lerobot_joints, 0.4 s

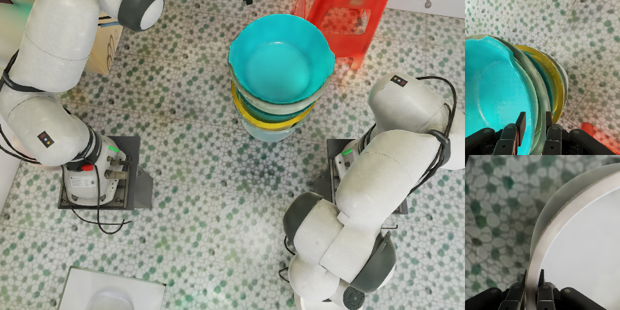R joints 137 75 15 -112 -98 157 -58, -350 -315 134, 13 8 -99, -88 -46 -16, 12. L joints -48 47 18 -73 -32 102 -135, 506 -49 565, -36 -13 -92, 86 33 -38, 28. Camera -274 -15 1457, 27 1 -96, 1 -100 0
{"right_j1.pos": 136.8, "right_j2.pos": 74.6, "right_j3.pos": 15.0, "right_j4.pos": -112.4, "right_j5.pos": -98.1, "right_j6.pos": 156.7, "right_j7.pos": -57.8, "right_grip.pos": 14, "left_j1.pos": -48.2, "left_j2.pos": 46.7, "left_j3.pos": 17.9, "left_j4.pos": -72.7, "left_j5.pos": -32.0, "left_j6.pos": 101.6, "left_j7.pos": -134.6, "left_grip.pos": 32}

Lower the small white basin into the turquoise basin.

{"right_j1.pos": 125.0, "right_j2.pos": 56.4, "right_j3.pos": 15.9, "right_j4.pos": -128.7, "right_j5.pos": -86.6, "right_j6.pos": 159.2, "right_j7.pos": -57.8, "right_grip.pos": 0, "left_j1.pos": -56.4, "left_j2.pos": 23.9, "left_j3.pos": 24.6, "left_j4.pos": -107.8, "left_j5.pos": -24.0, "left_j6.pos": 119.2, "left_j7.pos": -130.9, "left_grip.pos": 32}
